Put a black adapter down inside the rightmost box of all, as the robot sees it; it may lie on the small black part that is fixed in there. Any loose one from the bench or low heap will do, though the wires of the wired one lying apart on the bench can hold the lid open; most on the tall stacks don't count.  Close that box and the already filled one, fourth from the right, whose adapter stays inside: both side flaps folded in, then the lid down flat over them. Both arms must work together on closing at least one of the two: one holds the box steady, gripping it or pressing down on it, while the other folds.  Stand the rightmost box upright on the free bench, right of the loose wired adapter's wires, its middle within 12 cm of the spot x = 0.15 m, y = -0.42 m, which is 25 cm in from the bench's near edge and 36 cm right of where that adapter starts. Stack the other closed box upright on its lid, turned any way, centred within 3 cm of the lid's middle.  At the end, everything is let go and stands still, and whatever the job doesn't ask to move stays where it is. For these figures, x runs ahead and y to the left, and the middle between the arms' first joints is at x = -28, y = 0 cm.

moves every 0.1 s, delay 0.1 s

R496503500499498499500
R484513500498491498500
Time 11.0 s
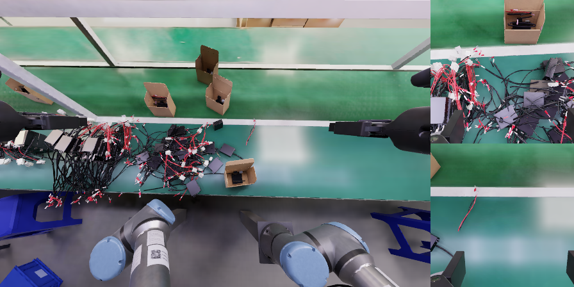C571 R583583289500588548600500499088 L403582295500588548600503495088

R467528499495480495500
R450542496493470493500
R438552490491462491500
R431561482490455491500
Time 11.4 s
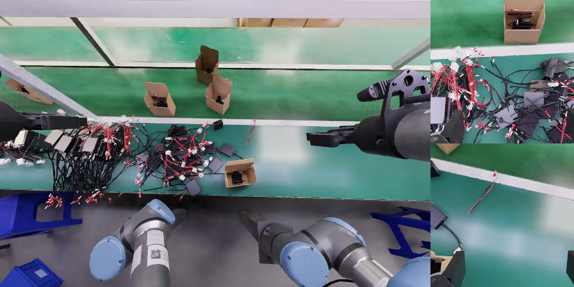C571 R567596287493592539595493531088 L403582295500588548600503495088

R429566472490451490500
R430570463490448490500
R436569455490447490500
R445565451491448491500
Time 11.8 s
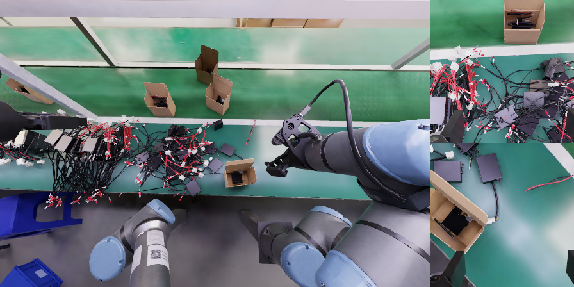C571 R542621275486597520555491583088 L403582295500588548600503495088

R456560449492451491500
R466553451493456493500
R477544457494463494500
R485533466495472496500
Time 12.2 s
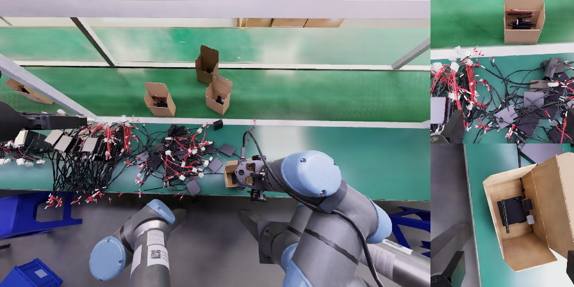C571 R529641257489599503500497600088 L403582295500588548600503495088

R492520479497483497500
R496509491498493499500
R499502498
hold
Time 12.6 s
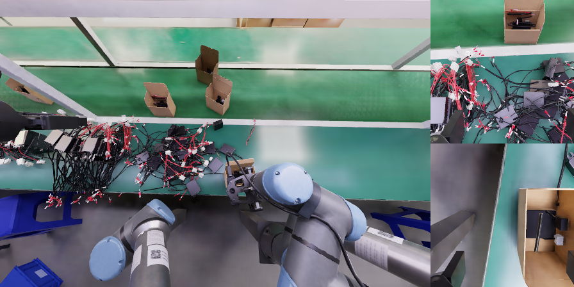C571 R526646252492600499485500599088 L403582295500588548600503495088

hold
hold
hold
R499506502500500500460
R499511504500500500460
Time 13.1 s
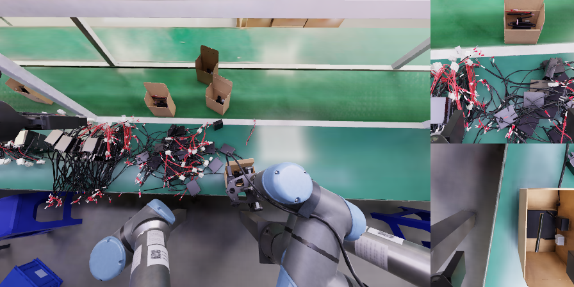C571 R526646252491600499485500599088 L403582295500588548600503495088

R498516506500501500460
R499515506500501500460
R498516506500501500464
R499516506500501500475
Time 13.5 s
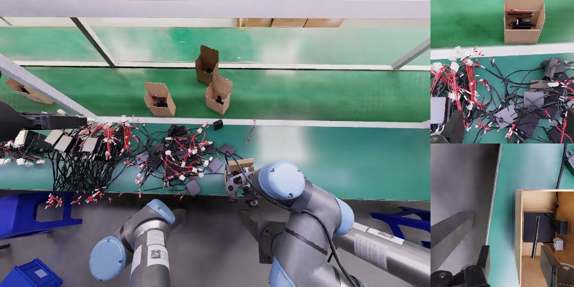C571 R526652254491600499486500599039 L403582295500588548600503495088

R499516505500501500483
R500516504
R499516503
R500517502
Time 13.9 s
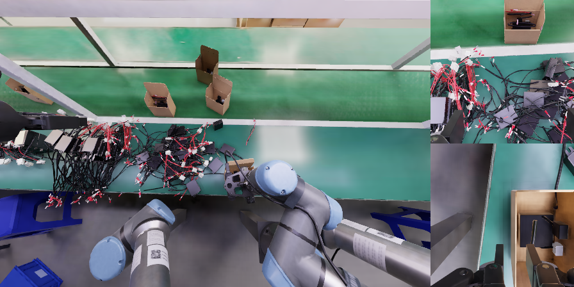C571 R525657256491600499487500599022 L403582295500588548600503495088

R500517501
R500517500
R500517500
R500517500
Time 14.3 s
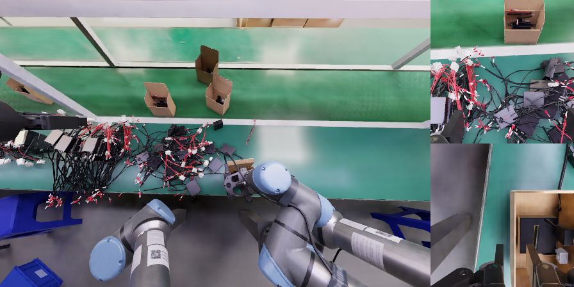C571 R525663256491600499487500599022 L403582295500588548600503495088

R500517500
R500511500500500500478
R501505500500500500478
R501501500500500500478
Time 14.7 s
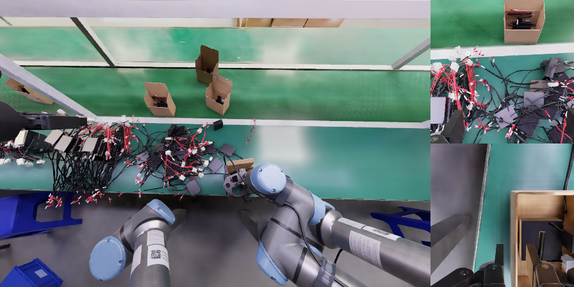C571 R525668256491600499487500599007 L403582295500588548600503495088

R500501500500500500493
hold
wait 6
R501494500
R501488500
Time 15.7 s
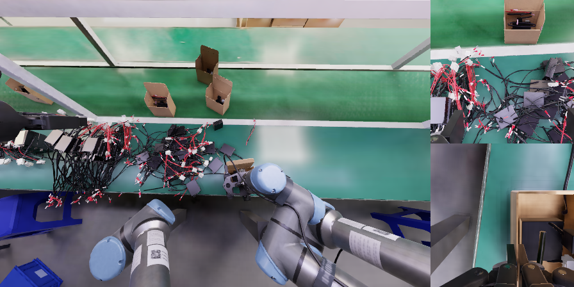C571 R525668256491600499487500599003 L403582295500588548600503495088

R503477502
R504470505
R515467514
R524469522
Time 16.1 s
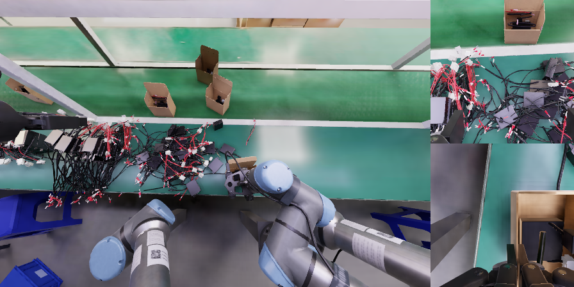C571 R529657259491600499487500599003 L403582295500588548600503495088

R520481518
R508491508
hold
hold
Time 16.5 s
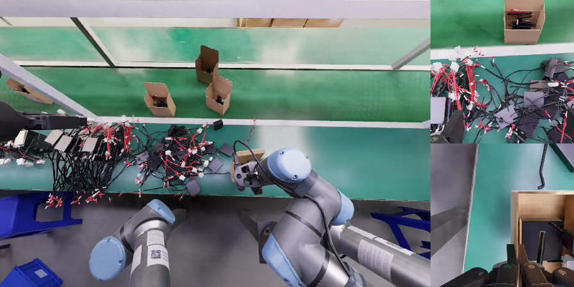C571 R533653262491600499488500599003 L403582295500588548600503495088

R501499504500503500497
R507498516500508500497
R516497532500517500497
R528498549500524500497
R541500560500531500497
R556503566500534500497
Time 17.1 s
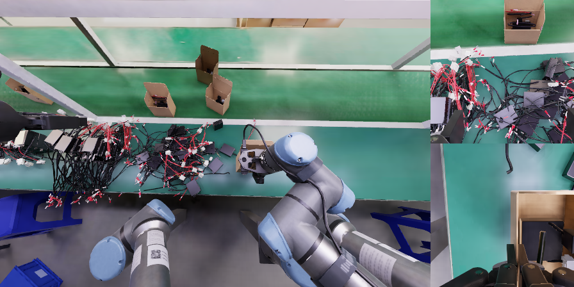C571 R541653277491600501515500599003 L403582295500588548600503495088

R569506567500536500497
R578510562500535500497
R582513553500533499497
R579514541500529499497
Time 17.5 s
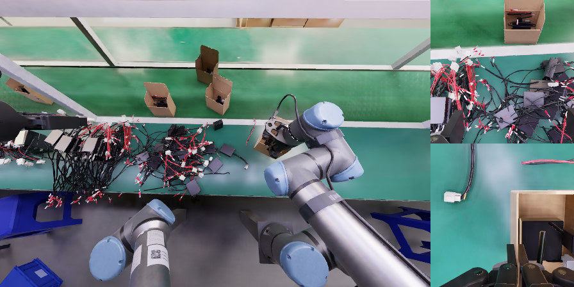C571 R568656300493600505556500583003 L403582295500588548600503495088

R567512529500523500497
R544509516500515500497
R520504507500506500497
R505501502
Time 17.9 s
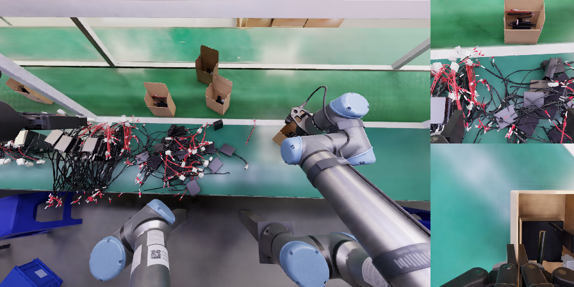C571 R586660308494600506573500569003 L403582295500588548600503495088

hold
hold
hold
R500506500
R500512500
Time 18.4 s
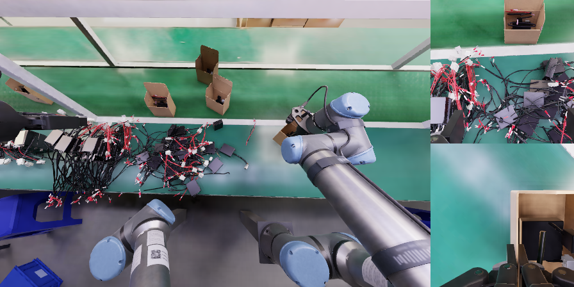C571 R586660308494600506572500569003 L403582295500588548600503495088

R500517499
R500517499
R500514499
R500511500
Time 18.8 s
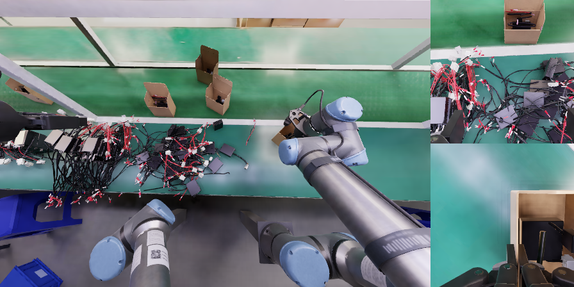C571 R587665308494600506572500569003 L403582295500588548600503495088

R500507500
R500506499
R500503499500500500517
R500502499500500500517
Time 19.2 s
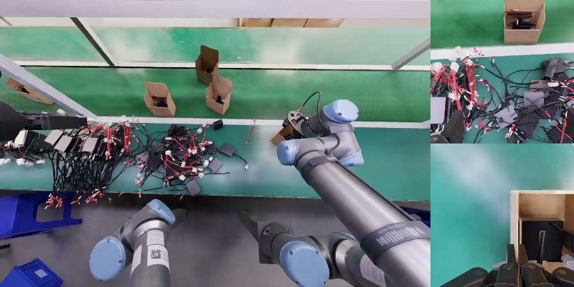C571 R586667308494600506572500569003 L403582295500588548600503495088

R500501499500500500517
R500501499500500500507
hold
hold
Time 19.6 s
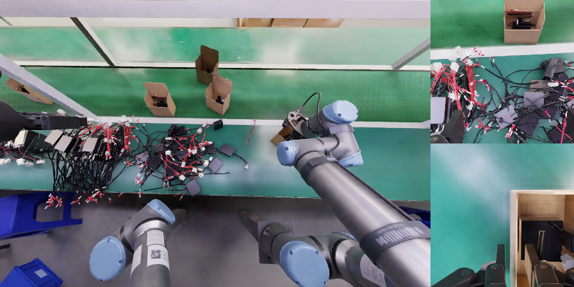C571 R587668308494600506572500569020 L403582295500588548600503495088

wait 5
R500482500
R500464500
R496457498500500500540
R493466494500500500540
R485468490500500500540
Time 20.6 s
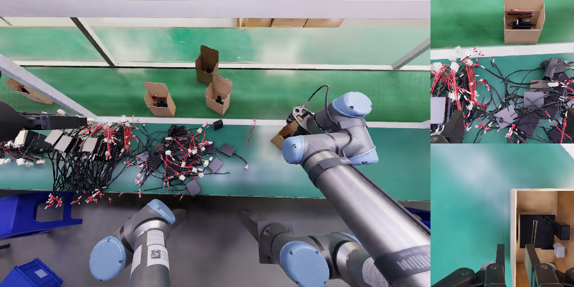C571 R585656306494600506572500569032 L403582295500588548600503495088

R480464488501500500540
R471464489501500500540
R466469489501501500532
R476481495500500500520
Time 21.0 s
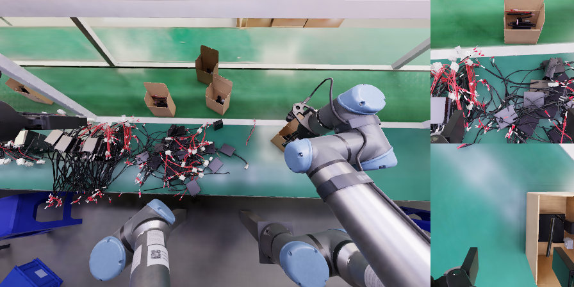C571 R576644302494600506573500569079 L403582295500588548600503495088

R490491498500500500508
hold
hold
hold
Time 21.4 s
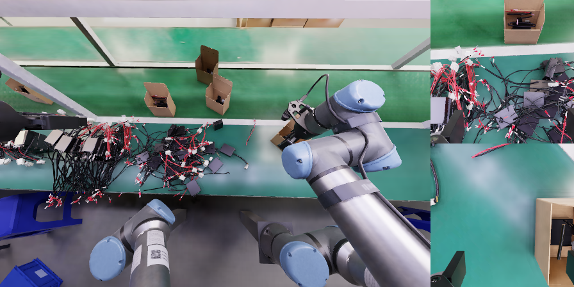C571 R573642302494600506573500569087 L403582295500588548600503495088

R494503502
R476510505
R451521508
R427532506500498500500
R410540500
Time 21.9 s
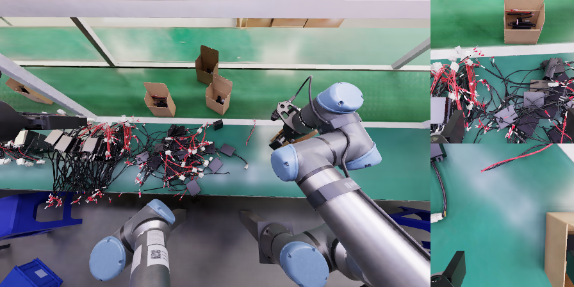C571 R559648304494600506572500569087 L403582295500588548600503495088

R398545490500497500500
R394546479500497500500
R398545468501497500500
R409541460501497500500
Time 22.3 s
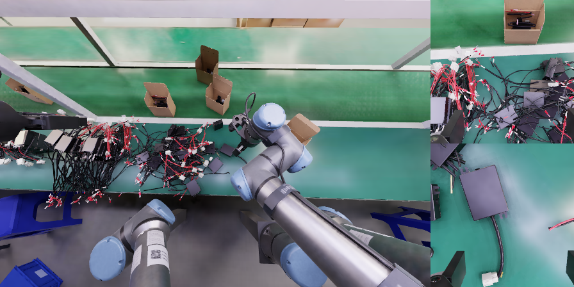C571 R521664298493600507570500572087 L403582295500588548600503495088

R425536458
R444527463500498501500
R466518475
R486508488
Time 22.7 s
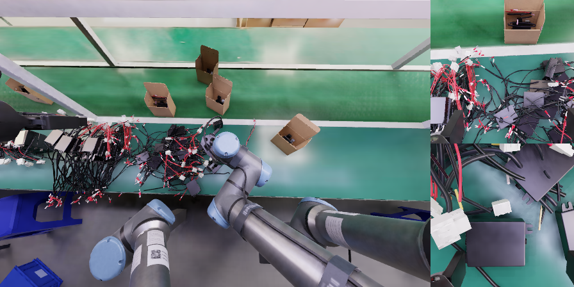C571 R498675285492599507568500573087 L403582295500588548600503495088

R497503497
hold
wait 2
R501506499
R501512499
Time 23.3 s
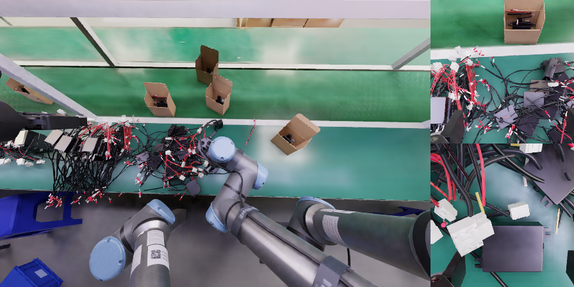C571 R497675284492599507568500573087 L403582295500588548600503495088

R501513499
R500513499
R500514499
R500513499
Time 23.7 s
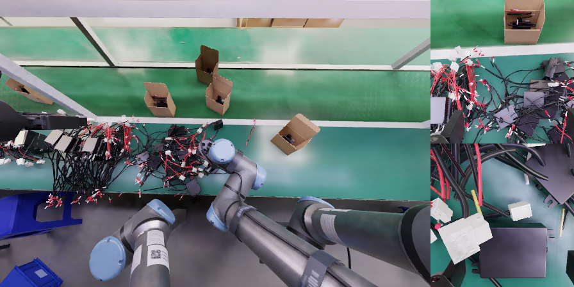C571 R498680284492599507568500573087 L403582295500588548600503495088

R500513499
R500513499
R500513499
R500507500500500500460
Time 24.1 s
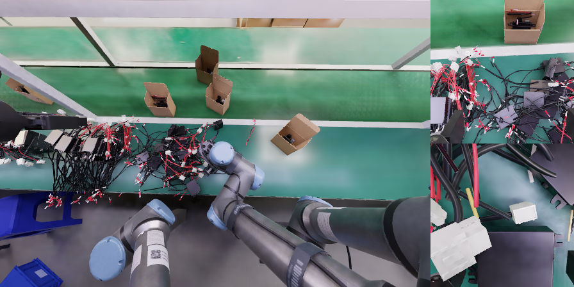C571 R498685283492599507568500573087 L403582295500588548600503495088

R500502500500500500460
R500500500500500500460
R500500500500500500460
R500500500500500500460
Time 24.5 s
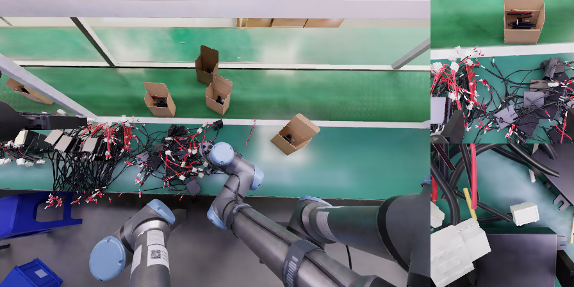C571 R497686283492599507568500573068 L403582295500588548600503495088

R500500500500500500460
R500500500500500500460
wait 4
R500495500
R500490500
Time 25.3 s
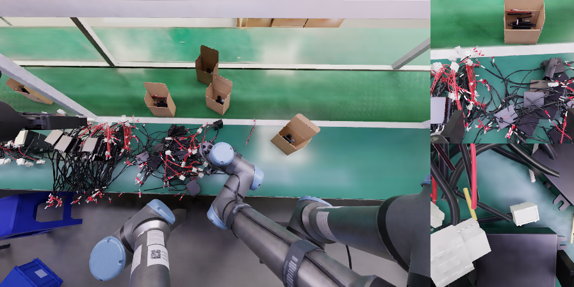C571 R498686283492599507568500573068 L403582295500588548600503495088

R500476500
R499466500
R499453501
R499447501
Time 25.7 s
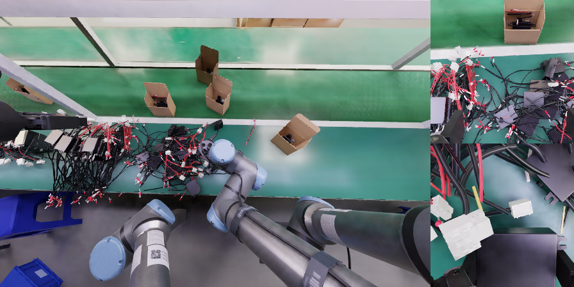C571 R498675283493599507568500573068 L403582295500588548600503495088

R498442501
R499442500
R499443500
R499443500
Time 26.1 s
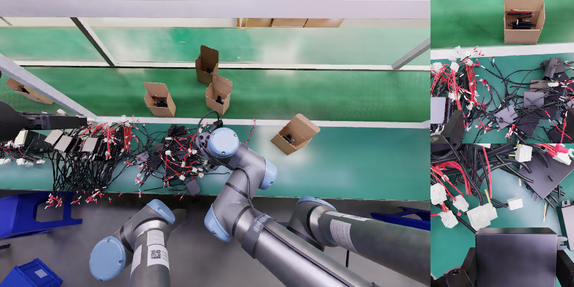C571 R498652283492599507568500573068 L403582295500588548600503495088

R498463500
R499483500
hold
hold
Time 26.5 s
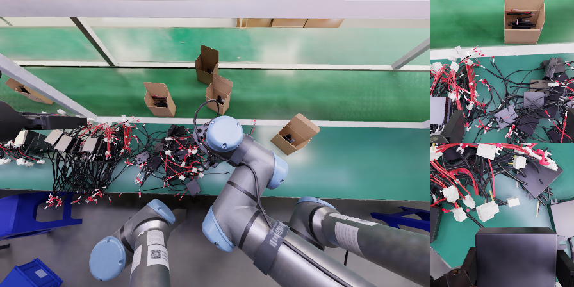C571 R498645283492599507568500573068 L403582295500588548600503495088

hold
R504499505500503500490
R518499517500512500490
R540499534499525500490
R563500548499537499490
R584500555499546499490
R601500555500553499490
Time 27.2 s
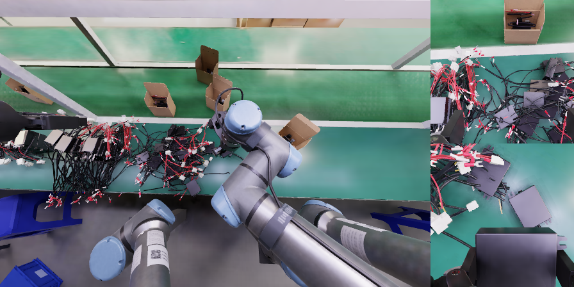C571 R518645299496600509592500540068 L403582295500588548600503495088

R615499549500557500490
R622499538500558500490
R622499526500556500490
R615500513500552499490
